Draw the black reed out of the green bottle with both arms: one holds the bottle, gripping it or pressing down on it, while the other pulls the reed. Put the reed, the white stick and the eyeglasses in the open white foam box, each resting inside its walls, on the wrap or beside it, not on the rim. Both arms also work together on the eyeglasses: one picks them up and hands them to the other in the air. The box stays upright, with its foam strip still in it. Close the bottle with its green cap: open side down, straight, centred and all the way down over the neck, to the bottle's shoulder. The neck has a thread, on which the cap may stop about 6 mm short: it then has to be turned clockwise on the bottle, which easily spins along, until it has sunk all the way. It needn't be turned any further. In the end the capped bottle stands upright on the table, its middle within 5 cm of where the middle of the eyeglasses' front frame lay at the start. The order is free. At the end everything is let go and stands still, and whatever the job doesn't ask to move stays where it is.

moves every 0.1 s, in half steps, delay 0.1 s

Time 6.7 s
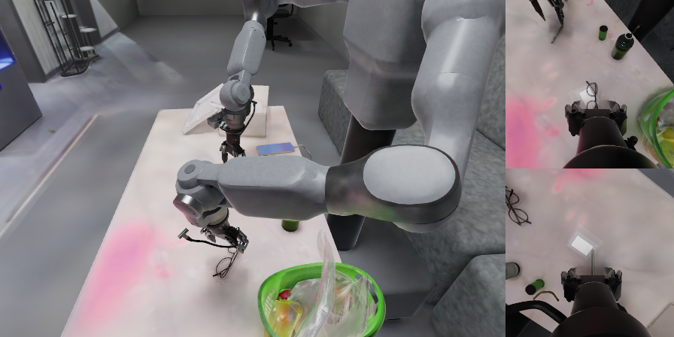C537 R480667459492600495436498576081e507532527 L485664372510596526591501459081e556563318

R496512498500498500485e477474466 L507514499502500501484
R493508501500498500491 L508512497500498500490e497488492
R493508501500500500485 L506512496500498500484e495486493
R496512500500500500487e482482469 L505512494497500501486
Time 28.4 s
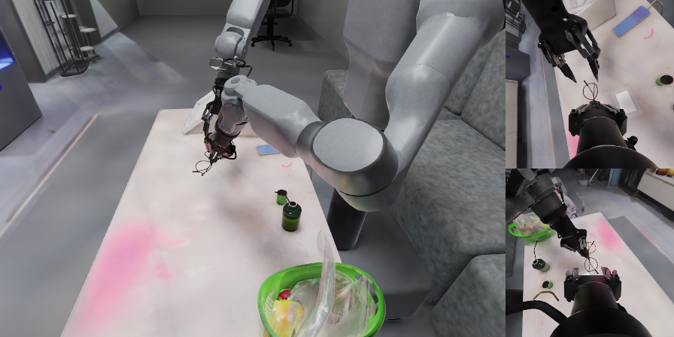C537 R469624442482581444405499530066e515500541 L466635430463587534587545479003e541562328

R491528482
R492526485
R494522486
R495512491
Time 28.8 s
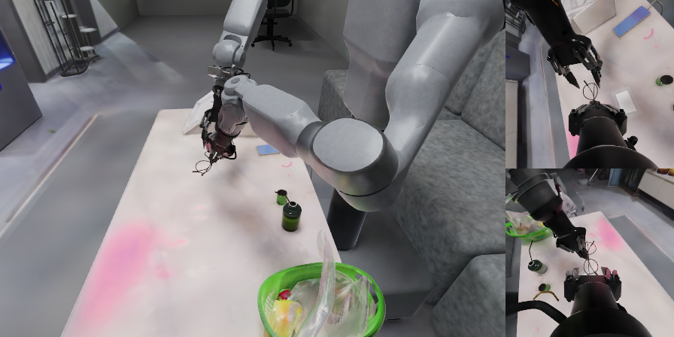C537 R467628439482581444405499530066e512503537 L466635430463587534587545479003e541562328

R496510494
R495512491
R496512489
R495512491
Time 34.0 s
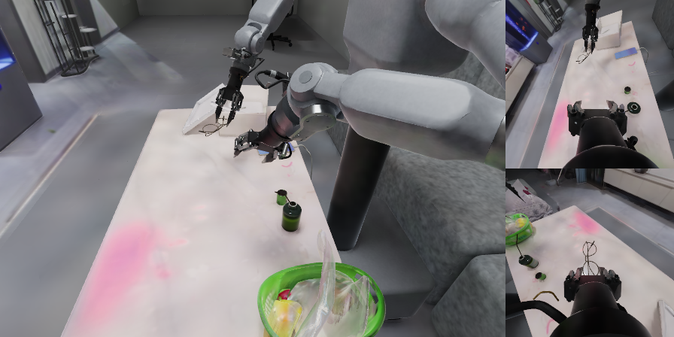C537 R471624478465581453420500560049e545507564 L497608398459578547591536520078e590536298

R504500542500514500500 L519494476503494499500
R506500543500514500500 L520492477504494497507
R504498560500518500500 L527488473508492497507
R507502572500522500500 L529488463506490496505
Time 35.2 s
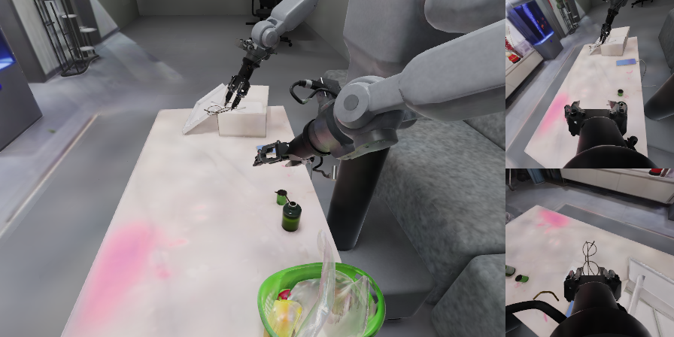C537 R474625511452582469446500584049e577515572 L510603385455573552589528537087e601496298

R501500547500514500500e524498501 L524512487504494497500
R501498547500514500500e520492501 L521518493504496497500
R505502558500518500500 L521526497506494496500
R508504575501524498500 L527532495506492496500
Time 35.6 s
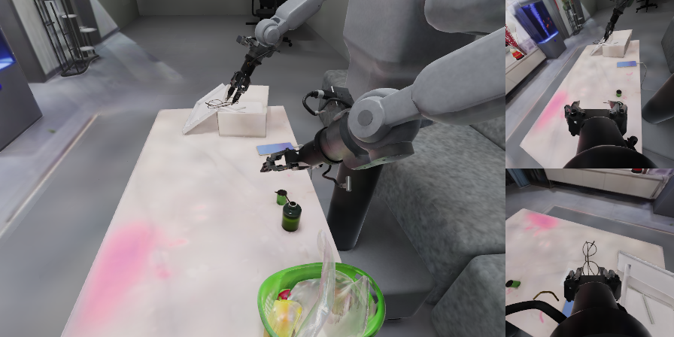C537 R474625525448582476459500591049e585517572 L514605383453571553587525543087e601491299

R505502549501514498500 L518522495504496497500
R504502546500512500500 L519528498502496496500
R506504561500516500500 L520536501504494497500
R509506576500520500500e521490497 L527542504506492496500
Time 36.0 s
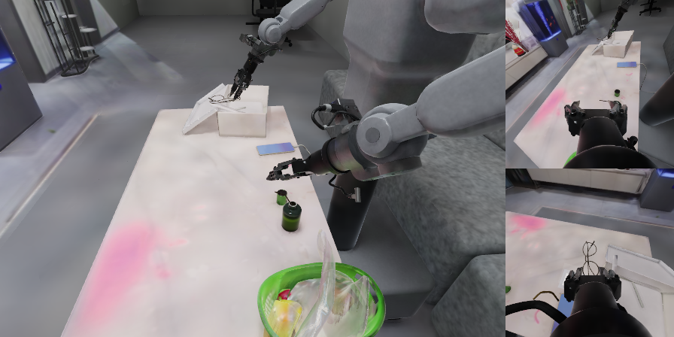C537 R476626537446582483470500595049e591517572 L518611383452570553585522547087e600493299

R504502546500512500500e507484499 L518528500504496497500
R508508546502510501500 L520530501504496497500
R513510560500512500500 L519536503505494498500
R517512575501514498500 L527544504506492496500
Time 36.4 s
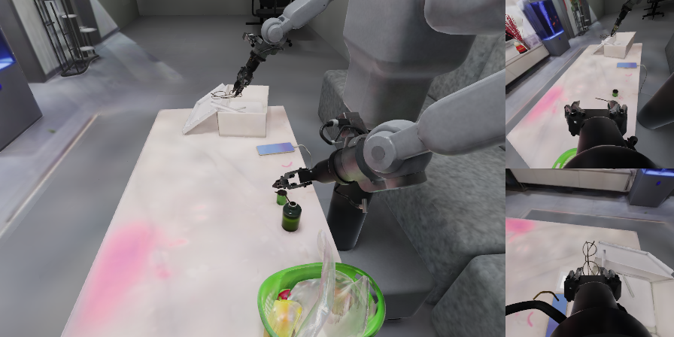C537 R478627548444582488479500598049e594516571 L522617384451569554584520551087e599497298

R509508549500510500500 L518530500504496497500
R509508545500508500500e500486500 L520530501504496497500
R516514557500508500500e500484500 L519536503505494498500
R518518571501510498500 L527544504506494496500
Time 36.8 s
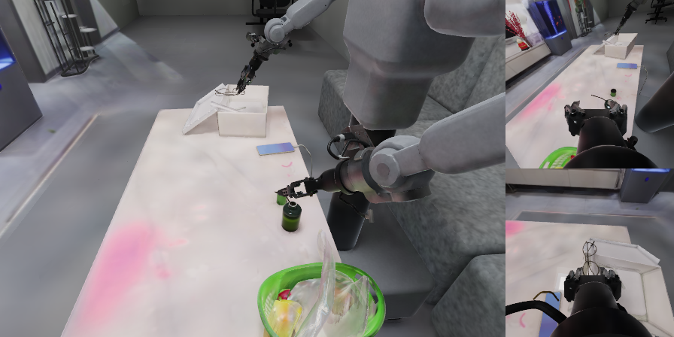C537 R480629559444582492486500599049e597515571 L525623385450567554582517555087e598503297

R514512549500508500500 L518530500504496497500
R512510548500508500500 L518530500504496497500
R519516556498508499500 L520536501504494497500
R523520571500510500500 L528544502504492495500
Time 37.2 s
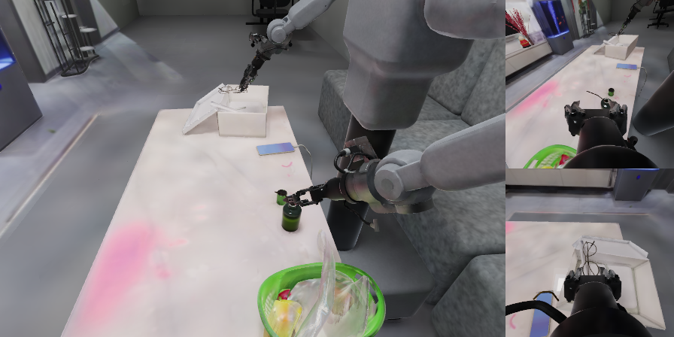C537 R483631570443582495492500600049e597514571 L529629386449566555580513558087e598509296

R518516549501508498500 L520528501504496497500
R516514548501506498500e490490502 L520530501504496497500
R516516557500508500500 L520536501505494498500
R522518573501510498500 L527544504506494496500
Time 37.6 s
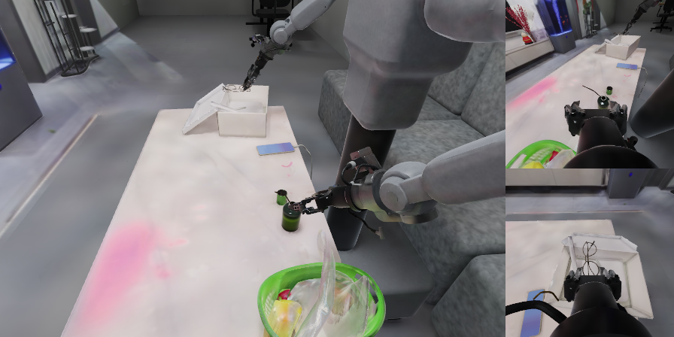C537 R486634582443582499497500600049e597513571 L532635387447565555578510562087e598515296

R516514546 L520532501
R512520544500506500500 L520532501504496497500
R513530551500506500500 L521538503505492498500
R518532562501508498500 L525546503504492497500
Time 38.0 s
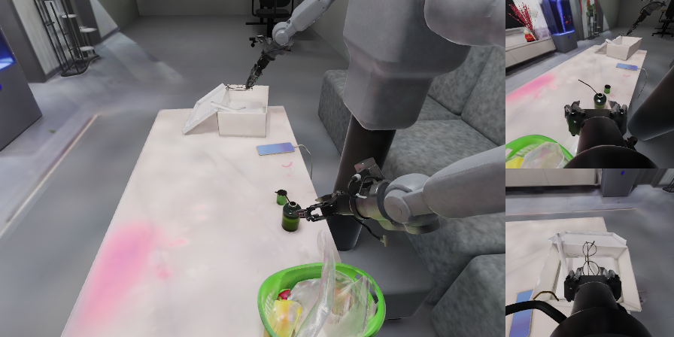C537 R489637592444583501502500600049e594513571 L536641389446563556575507565087e599522296

R515540556501506498500 L522544506504494497500
R511550550502504501500 L515544510504496497500
R512548544503504499500 L512540508504496497500
R515552538 L506536510
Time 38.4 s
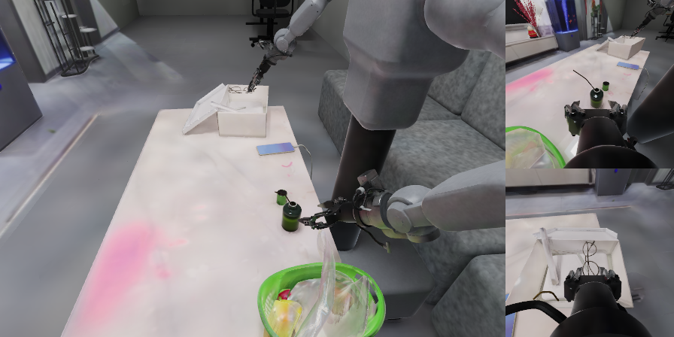C537 R492646603443582504506500600049e584513572 L539649391445562556573503569087e600530297

R510552529 L505534509503498499500
R510548525502500496500 L502530510
R511528519 L504520502
R507524512 L501514503501498498500
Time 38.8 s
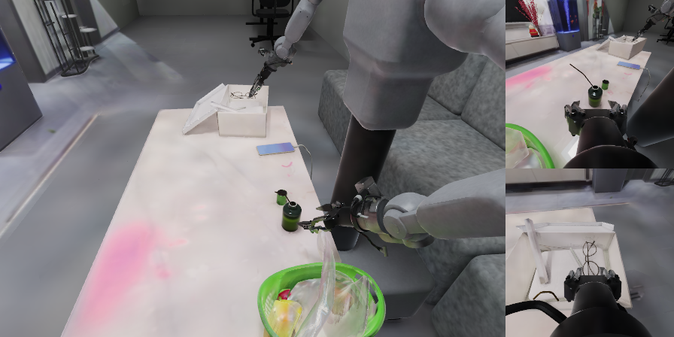C537 R493655608444583504507500600049e568515571 L539655393444561556572502570087e601537299

R503526508 L498514504
R503526504e470520494 L497514505
R505522507e482518496 L496512503
R501516507 L496510503
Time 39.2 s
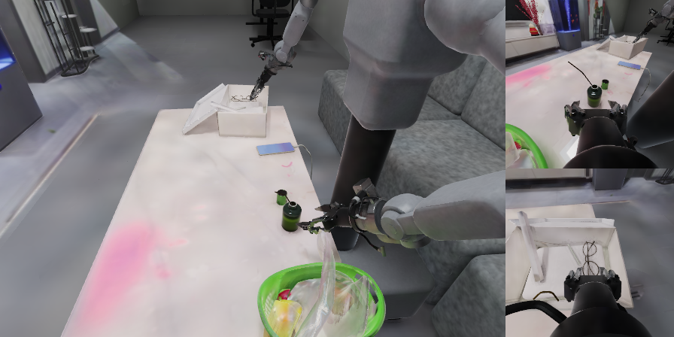C537 R494660609444583505507499600049e561517570 L539657395444561556571500570087e602540300

R497512501 L497508501
R497510501 L497508501
R499512502 L496508500
R499514502 L495508502
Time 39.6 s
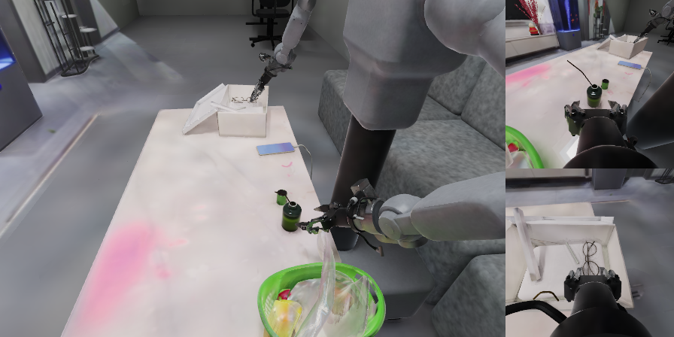C537 R494662610444583505507499600049e559520569 L538658396444561556571500570087e602541300

R499510502 L496508500
R497504501 L497506496
L498504495
R496500498 L500502496
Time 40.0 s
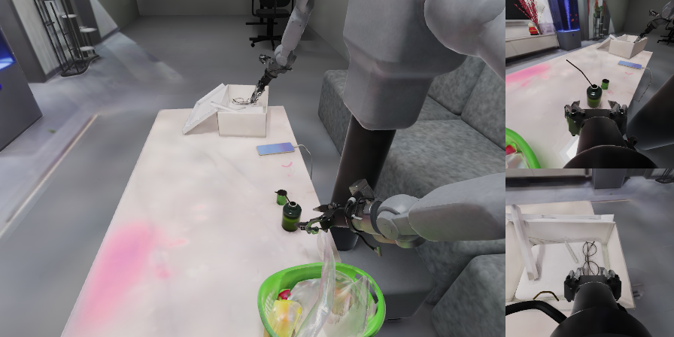C537 R494664610445583505507499600049e557521568 L538659396444561556571500570087e602542300

R495500497
R495500497
hold
hold
hold
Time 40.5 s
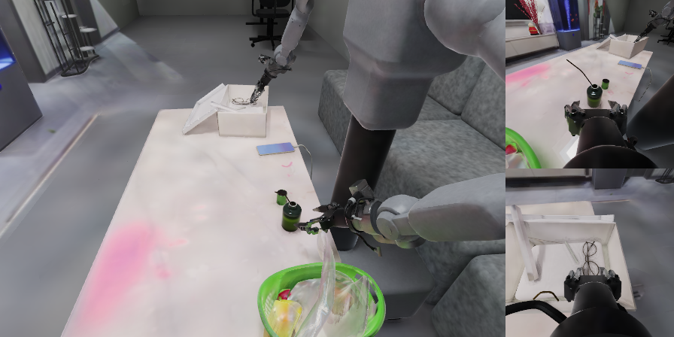C537 R494664610444583505507499600049e557521568 L538659396444561556571500570087e602542300

hold
R500500500500500500516
R500500500500500500516
R500500500500500500512
hold
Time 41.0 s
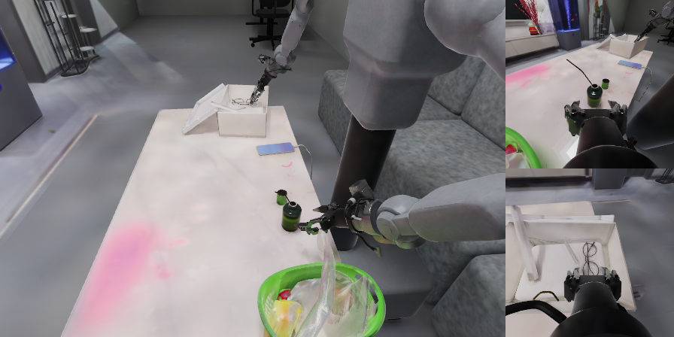C537 R494664610444583505507499600063e557521568 L538659396444561556571500570087e602542300

hold
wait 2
R501490498
R500480496
R500464491
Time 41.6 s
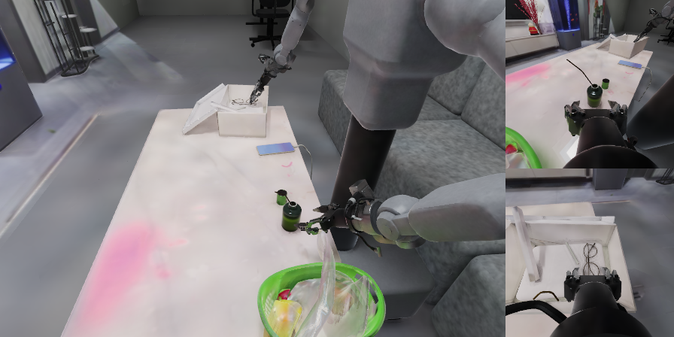C537 R493662610444583505507499600064e559520569 L538659396444561556571501570087e602542300

R500452487
R493442470496498503495
R485436453496496505495
R479434434493492505492
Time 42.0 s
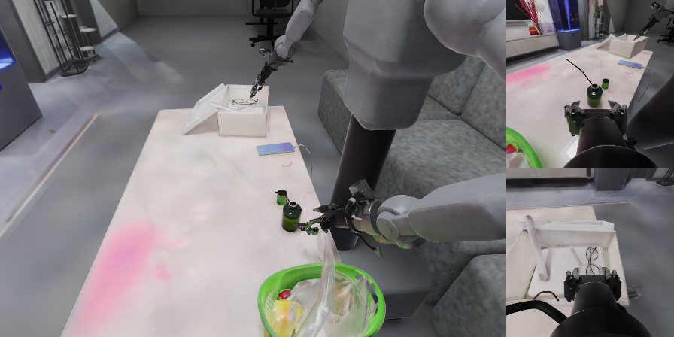C537 R494653607445583504505499600062e573514572 L538659396444561556571501570087e602542300

R474434421492488507495
R473450420492488507493
R478468422490488506495e521490497
R483476425491486505500e510488498
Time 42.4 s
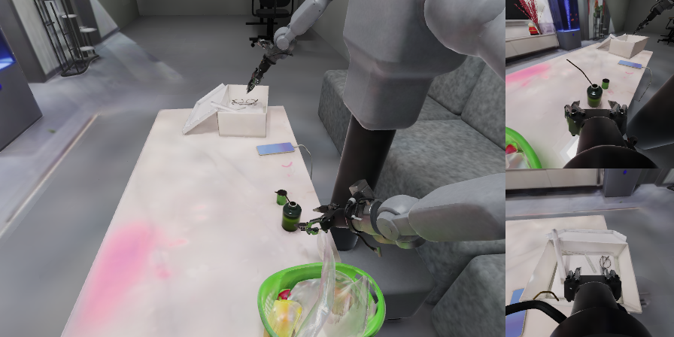C537 R489641592442581496498504600053e589513572 L538659396444561556571501570087e602542300

R496488458496492503500
R496492458496492503495
R493490441495488502495
R485484426494484504500
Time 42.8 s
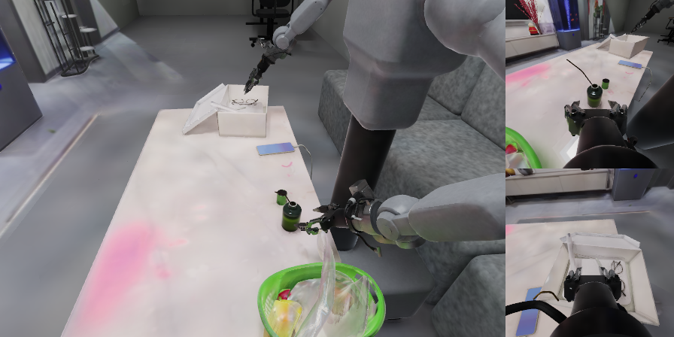C537 R487638581440579488490508599049e590512572 L538659396444561556571501570087e602542300

R490490448496490503500
R491490451495490502500
R487486440494488504500
R483484429493486505500
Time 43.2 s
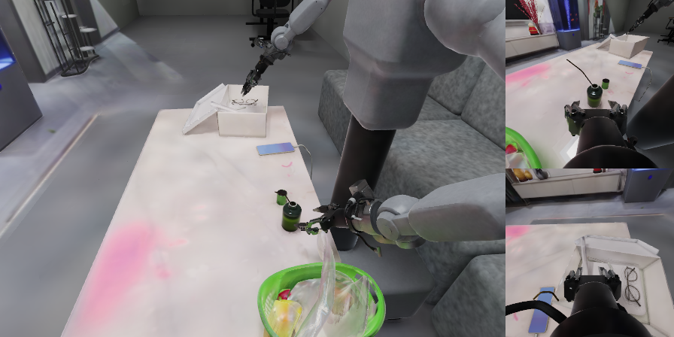C537 R485636569440577480481511598047e590512572 L538659396444561556571501570087e602542300

R490488448496490505500
R490488448496490505495
R489488437494488504495e487494500
R488486425494484504495e482494500
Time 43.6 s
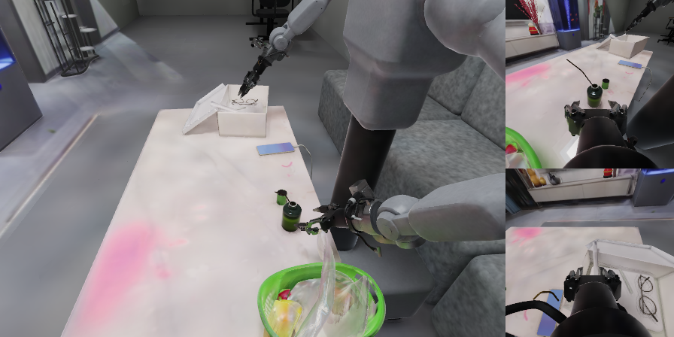C537 R482634558440575472473514595044e589512572 L538659396444561556571501570087e602542300

R492492447496488503500
R500494451496490503500
R504494437494488504500
R503492421494486504500
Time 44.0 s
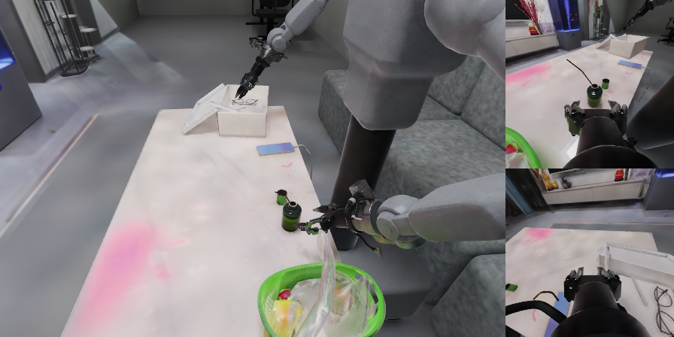C537 R480631546440572464465517592041e587511572 L538659396444561556571501570087e602542300

R506498452497492501500
R510498452495492502500
R517500439495490502500
R522500424495488502500
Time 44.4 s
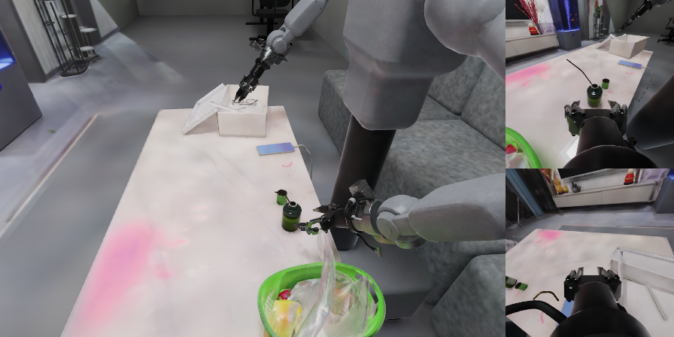C537 R481630535441569458458519589041e586511572 L538659396444561556571501570087e602542300

R513500451496492503500
R518502453497492501500
R526504443497490501500
R534504427495488502500
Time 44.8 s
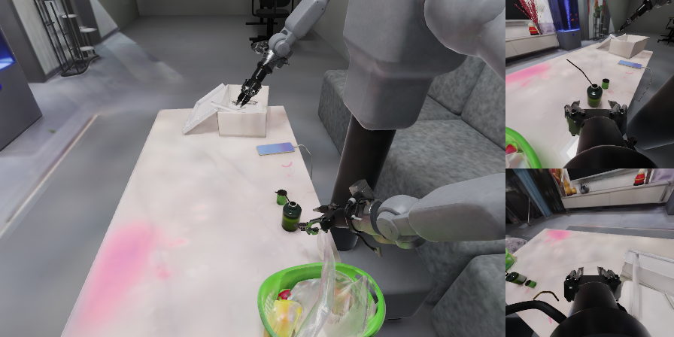C537 R484630523443567452452521585041e585511572 L538659396444561556571501570087e602542300

R524504452497494501500
R526504452497494501500
R529504441496490503500e482496500
R537506429495488502500e476496499
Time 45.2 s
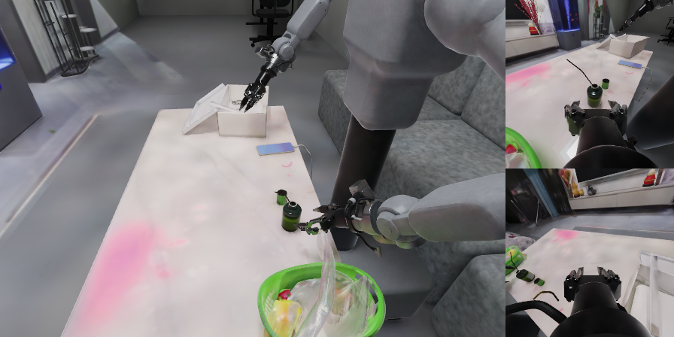C537 R489630512444564447447522582041e584511572 L538659396444561556571501570087e602542300

R525504450496492500500
R526504452497494501500
R526502442496492503500
R538504427495490502500
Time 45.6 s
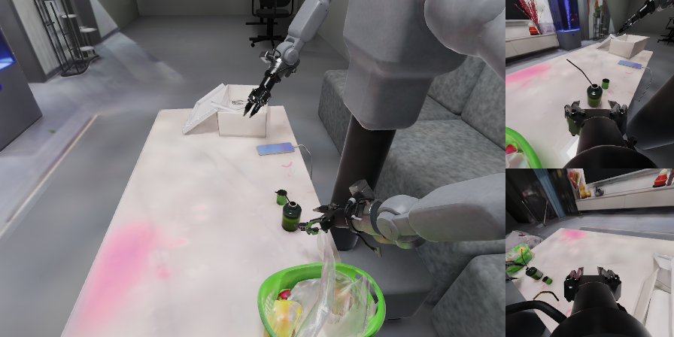C537 R493631501446562442442523578041e580511572 L538659396444561556571501570087e602542300

R526504452497494501500
R528504452496492500500
R529504441496490503500
R537506429495490502500
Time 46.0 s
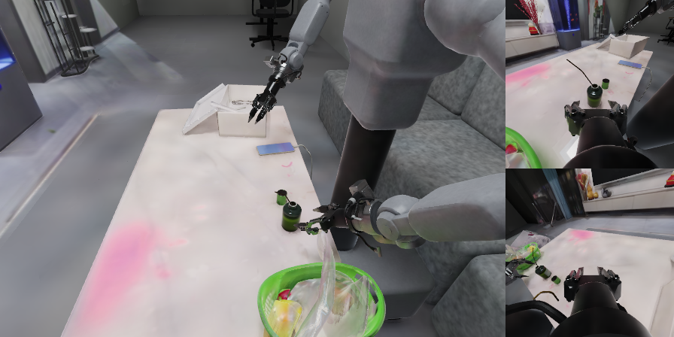C537 R498631490449559438438524574041e576513572 L538659396444561556571501570087e602542300

R527502451496494500500
R527504453497492501500
R530504443496490503500
R537504429495490502500
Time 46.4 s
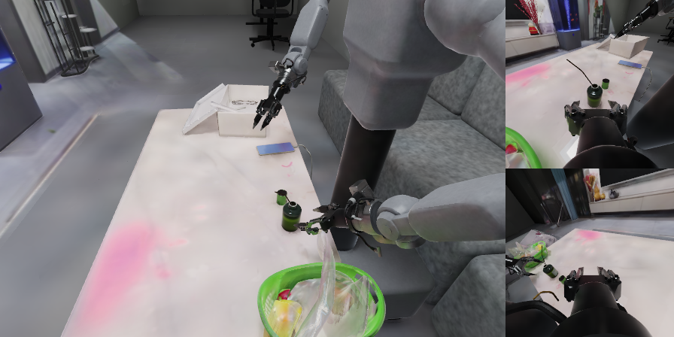C537 R504632479451556433433525570041e571515571 L538659396444561556571501570087e602542300

R526504452497494501500
R528502452497492501500
R530502443496492503500
R537502429495490502500
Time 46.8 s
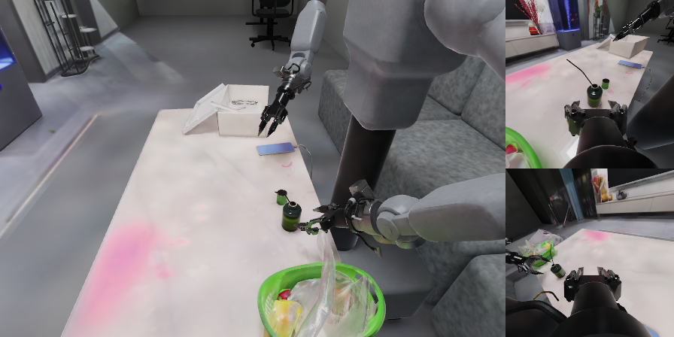C537 R509633467454554430429525566041e564519570 L538659396444561556571501570087e602542300

R527504453496492500500
R526502452496492500500e487526494
R530504443497492501500e482534491
R534502432496490503500
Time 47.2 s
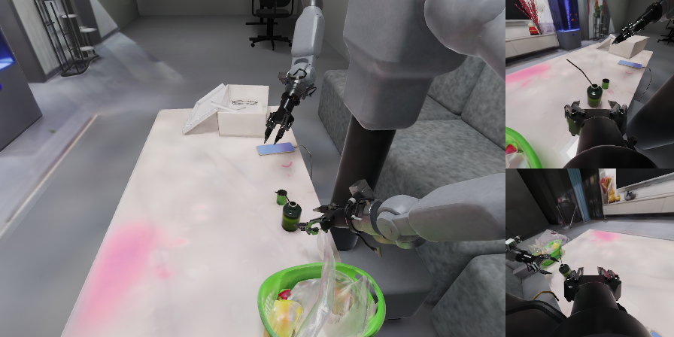C537 R514633456458551425425526561041e558524569 L538659396444561556571501570087e602542300

R526502452497492501500
R525502454497494501500
R529504445496492503500
R538502432495490502500
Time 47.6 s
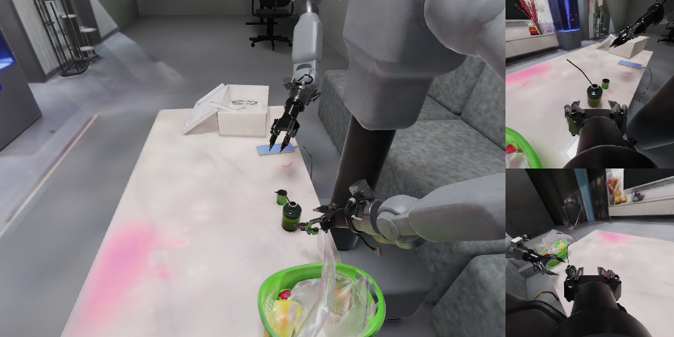C537 R519634445461549422421526556041e553530566 L538659396444561556571501570087e602542300

R526504457497494501500
R523504453497492501500
R522508442496492503500
R525510430496492503500e478556472
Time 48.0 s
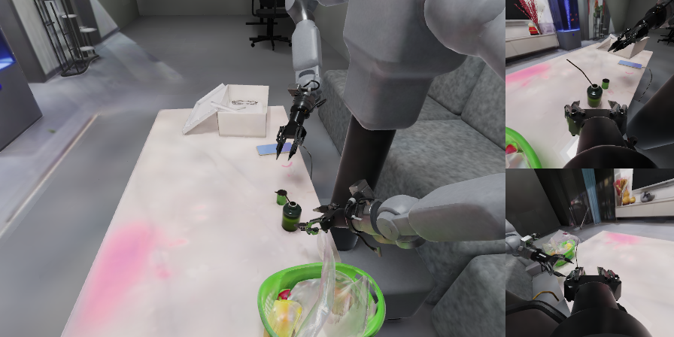C537 R524634433465546419418526550041e546537562 L538659396444561556571501570087e602542300

R516508459e496536485
R510508462497496501500
R510512456497494501500
R510510452499494502500
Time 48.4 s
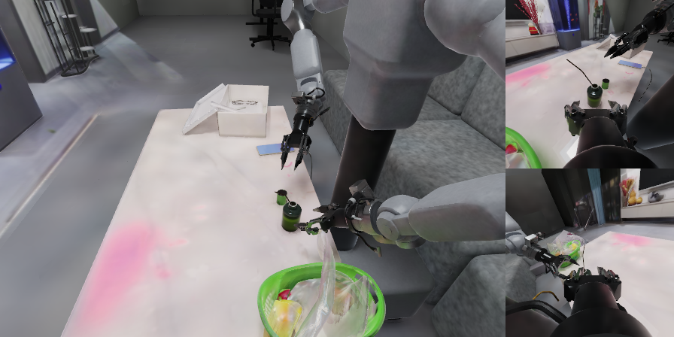C537 R527636423468544416416527546041e543546557 L538659396444561556571501570087e602542300

R505508471
R503506477
R502510479499498502500
R502508479
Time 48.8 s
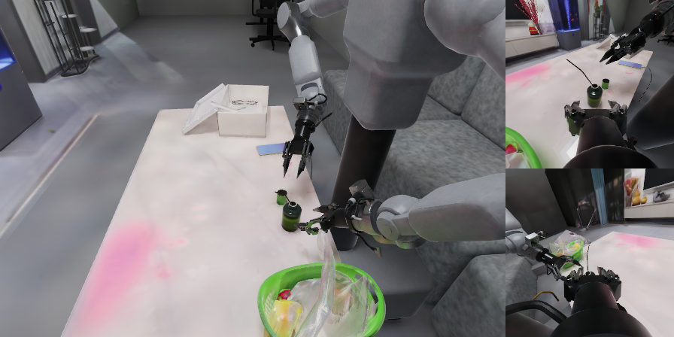C537 R528637416469543415414526545041e539551552 L538659396444561556571501570087e602542300

R499508484
R501506485
R502504492
R498506495
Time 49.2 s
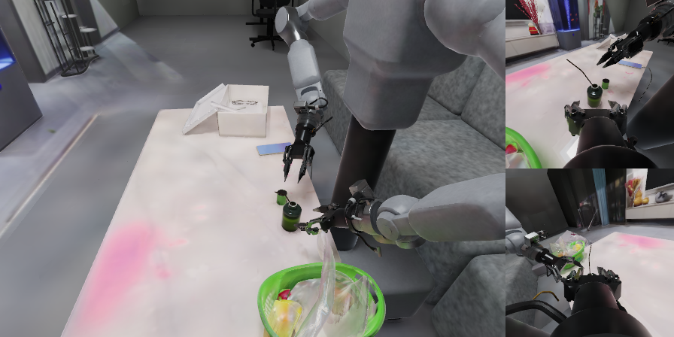C537 R529638412470542415414526544041e537554549 L538659396444561556571501570087e602542300

R495508491
R495508488
R497506492e505510498
R499504497e508506502
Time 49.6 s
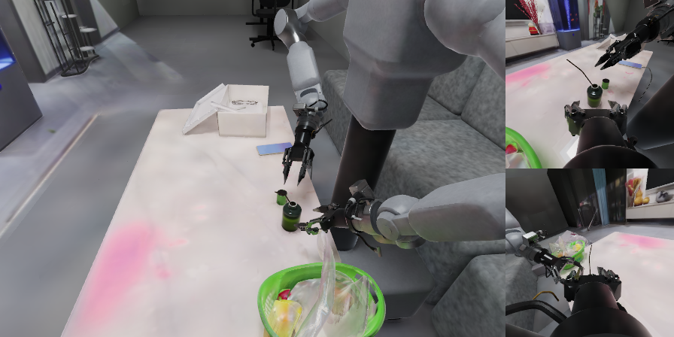C537 R528639410470542415414526544041e537555548 L538659396444561556571501570087e602542300

hold
hold
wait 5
R498504495500498500500 L496504505
R496506489501498503500 L493510510
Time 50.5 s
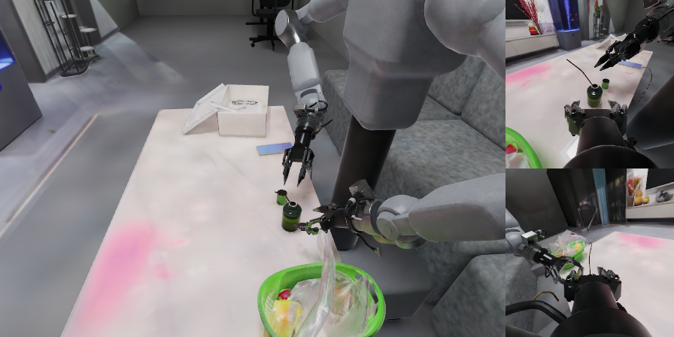C537 R528640410470543415414526544041e537556548 L538659396444561556571501570087e602543301

R494510479500498504494 L486518520
R494512471500496504494 L482524527
R493516470501498503487 L477526529499500502494
R490512471501498503489 L476526526500500500494
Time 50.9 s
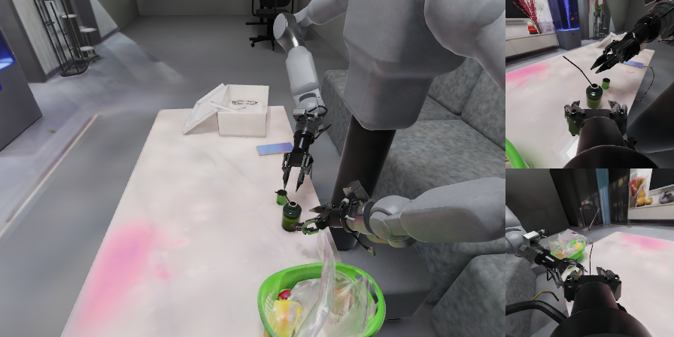C537 R527642406470542414412524542034e535559545 L535663399444562556571501570086e601548303

R494512477501498503492 L478520523500500500494
R495506487 L485512513
R496506489 L489510513
R497506487 L489510513
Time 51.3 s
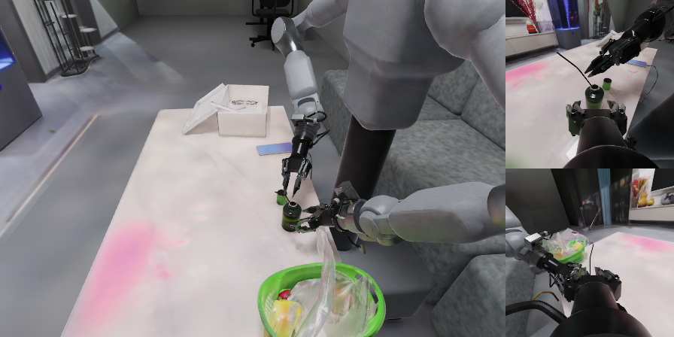C537 R526644402470543414412522541025e534561541 L532667403444562555571501570081e601554305

R495504487 L489510513
R496504489 L488508510
R498504490 L491508509
R498504490 L490508511
